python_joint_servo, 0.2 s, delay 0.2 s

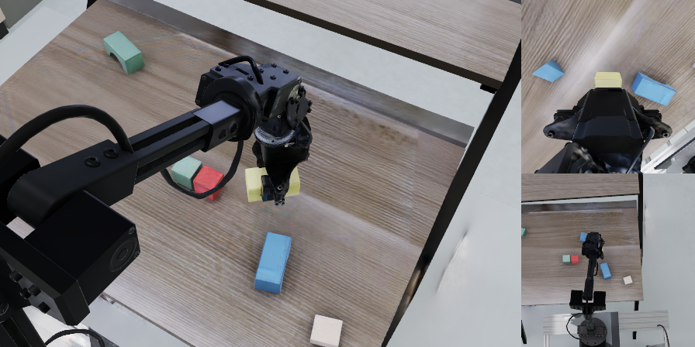R joints -5 8 20 1 62 46, 307 -20 81, 1 0 -100, -78 -62 -1, 30. Camera 25 -164 592, 47 26 -85, 49 -87 0
arm.servo_j([-0.091, 0.138, 0.346, 0.012, 1.084, 0.798])
arm.gripper.move(0.030)

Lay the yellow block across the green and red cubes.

arm.servo_j([0.071, 0.118, 0.359, 0.010, 1.093, 1.247])
arm.gripper.move(0.024)
